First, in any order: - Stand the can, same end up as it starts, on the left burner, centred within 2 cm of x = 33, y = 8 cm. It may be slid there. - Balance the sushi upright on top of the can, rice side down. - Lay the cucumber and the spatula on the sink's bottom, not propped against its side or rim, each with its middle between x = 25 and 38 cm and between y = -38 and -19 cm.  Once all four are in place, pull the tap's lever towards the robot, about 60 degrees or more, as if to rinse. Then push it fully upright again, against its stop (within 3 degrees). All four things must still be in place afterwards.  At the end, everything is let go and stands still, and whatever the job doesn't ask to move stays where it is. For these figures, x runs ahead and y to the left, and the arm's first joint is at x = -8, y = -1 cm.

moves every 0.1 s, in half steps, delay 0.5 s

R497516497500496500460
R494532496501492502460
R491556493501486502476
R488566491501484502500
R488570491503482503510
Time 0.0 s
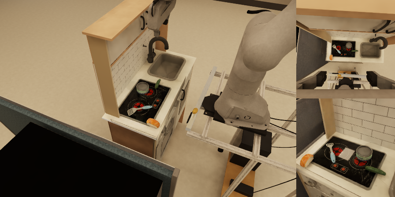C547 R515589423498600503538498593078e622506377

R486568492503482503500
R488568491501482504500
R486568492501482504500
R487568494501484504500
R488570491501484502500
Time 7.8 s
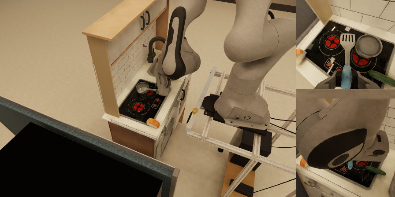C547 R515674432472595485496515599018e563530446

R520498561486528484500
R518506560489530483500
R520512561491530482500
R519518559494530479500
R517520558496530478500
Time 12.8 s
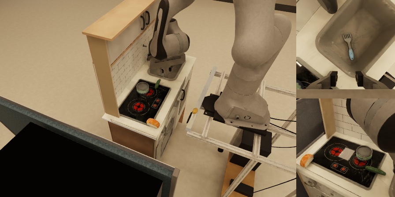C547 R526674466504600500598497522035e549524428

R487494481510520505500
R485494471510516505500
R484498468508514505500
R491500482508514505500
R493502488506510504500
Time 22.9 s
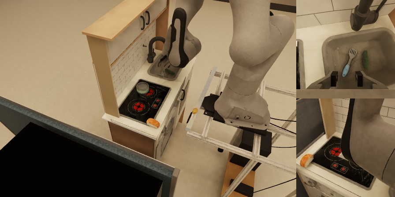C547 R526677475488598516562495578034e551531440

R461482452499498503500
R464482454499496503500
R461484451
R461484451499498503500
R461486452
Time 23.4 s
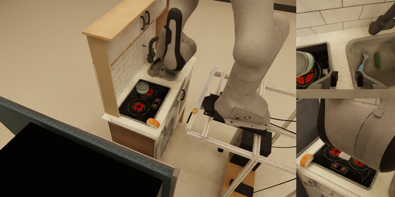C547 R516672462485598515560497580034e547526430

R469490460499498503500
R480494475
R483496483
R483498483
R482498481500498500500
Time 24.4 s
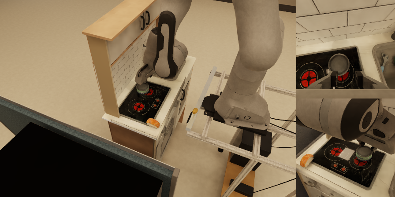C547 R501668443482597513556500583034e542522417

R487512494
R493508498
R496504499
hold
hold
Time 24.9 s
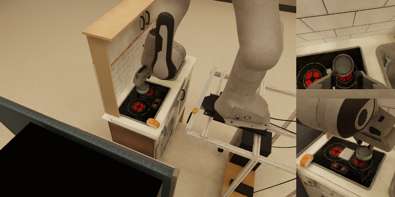C547 R499668441481597512556500583034e541522416

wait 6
R499498503500494500540
R497498503500490500540
R495506504499488498531
R494514502499486498510
R494520500499488498500
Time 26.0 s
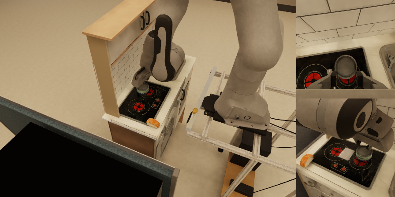C547 R498669441480597512556501583034e540524416

R494522502500490500500
R497520503500492500500
R494522502500492500500
R494522502500492500500
R494522502500492500500
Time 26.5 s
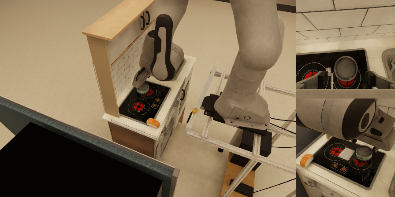C547 R497672441480598510548501588075e539526419

R496520501
R496516501500496500500
R496514499
R498514501500496500500
R498514501
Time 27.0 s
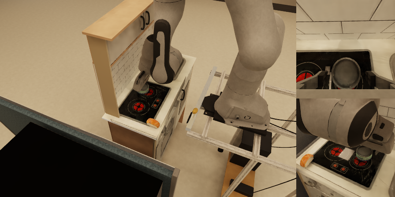C547 R496677442480598509542500591075e536531422

R496514501
R496512501
R498506501
hold
hold
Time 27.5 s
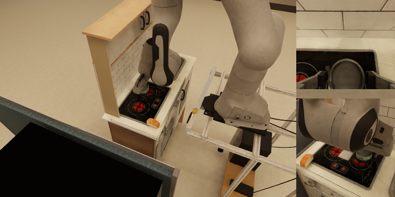C547 R495681442480598508540501592075e534534423

hold
R500498500500498500495
R500498500500498500495
R501498502500500500495
R503500501500500500494
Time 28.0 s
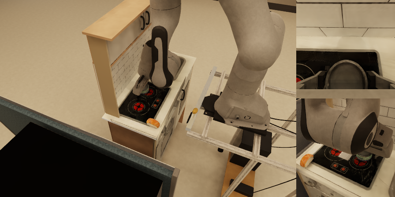C547 R495683442480598508540501592075e533536424

R500500500500500500494
R499500498500500500494
R499500498500500500495
R499500498500500500495
R498486494500500500507
R498474490
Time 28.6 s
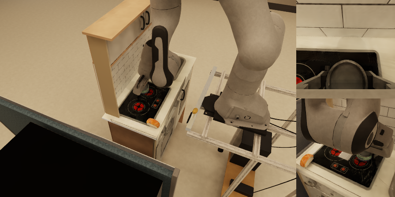C547 R495683442479598508539501592066e533536424

R497468467
R493474447
R491484433
R489490436
R490496444
R492500448
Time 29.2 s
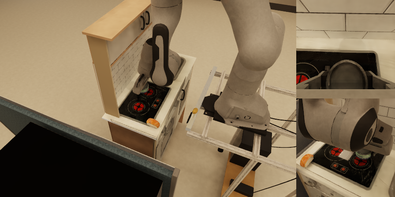C547 R494678440479597508539501592065e534533421

R491504452
R493506458
R496506476
R496510482
R496512484
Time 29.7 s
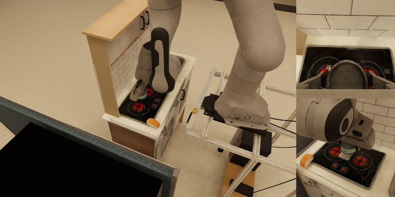C547 R492676424479598508539501592065e532530410

R495514481
R495514485
R495514493
R495516498
R496512495
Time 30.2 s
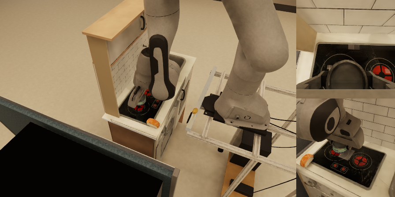C547 R491678416480598508539501592065e529531404

R497512497
R497514499
R498512501
R498506501
hold
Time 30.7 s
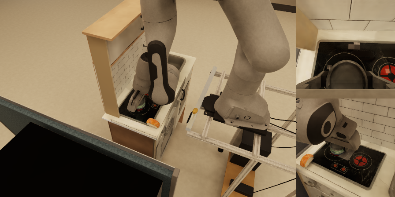C547 R490681414480598508539501592065e527534402

hold
R498500501500500500514
R498500501500500500513
R497500499500500500511
hold
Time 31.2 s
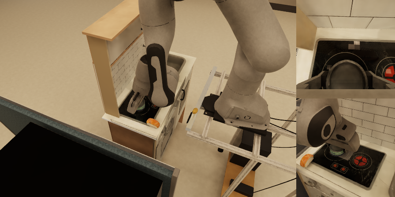C547 R490682414480598508539501592065e525535402

hold
hold
R504486499
R508472497
R518452491499500498500
R526444484499502496500
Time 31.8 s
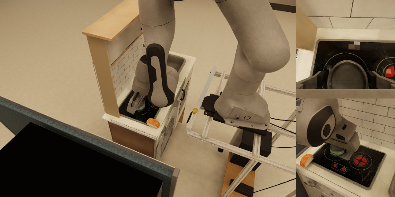C547 R489682413479598508539501592077e527534402

R533448473498504494500
R536456464498504494500
R535474451498504494500
R533486445497504492500
R531496440497504492500
R528496443497506492500
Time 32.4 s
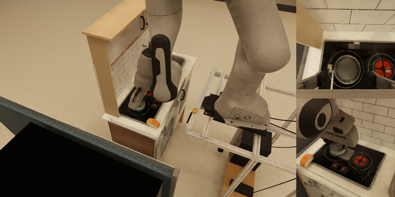C547 R494672411482598507540501592077e533526398

R529500447498506494500
R524502455498504494500
R516502469
R513504476499502496500
R511506479
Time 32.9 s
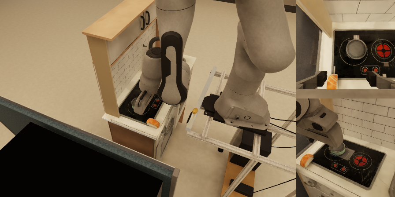C547 R502668397488599505543500590077e539519390

R511506479499502498500
R508506482
R505504492
R502508495500502500500
R502512495
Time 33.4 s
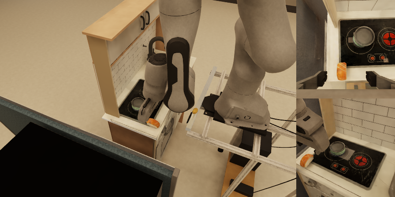C547 R507669388492600504545500589077e540518385

R502516493
R502516493500500500500
R501512496
R499506498
hold
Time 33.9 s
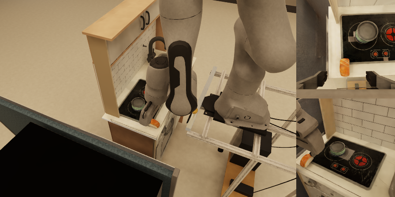C547 R508670386493600504546500589077e539519383

hold
hold
R498504501498500501495
R496508501497498499495
R494522502499496498494
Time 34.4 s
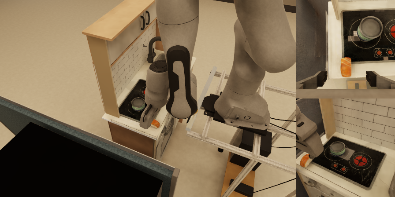C547 R508672385493600504546500589077e536522383

R496534501499496498494
R497538499499498498494
R498530501500498500494
R496520501500498500494
R497516499500498500494
R498516501
R498516501
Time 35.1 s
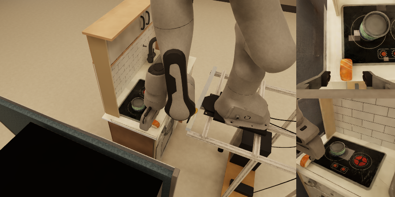C547 R508678385495600503544500590056e532525384

R498512501
R498512501
R498514501
R498510501
R498506501
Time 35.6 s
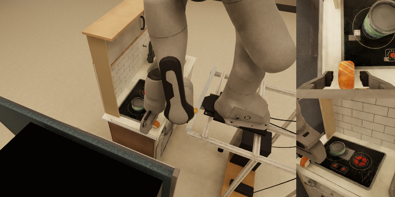C547 R508682385495600503544500590052e528531385

hold
hold
hold
R500498500500500500495
R500498500500500500495
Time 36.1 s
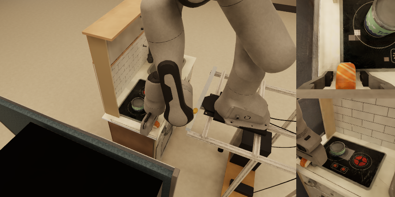C547 R508685385495600503544500590052e526533385

R500498500500500500494
R500500500500500500494
R500500500500500500494
R500500500500500500494
R500500500500500500494
R500500500500500500494
R500500500500500500494
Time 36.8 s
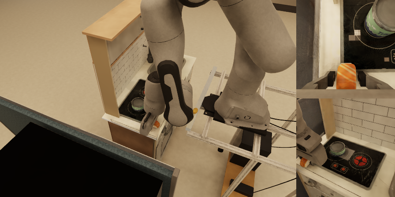C547 R507685385495600503543500590040e526533385

R500500500500500500494
R500500500500500500495
R500500500500500500507
R497486503
R495472508500502500500
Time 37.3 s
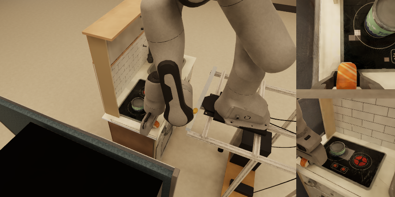C547 R507685385495600503543500590025e526533385

R487458524500504500500
R481456535500506500500
R474462546500508500500
R472466546500508500500
R469472550500508500500
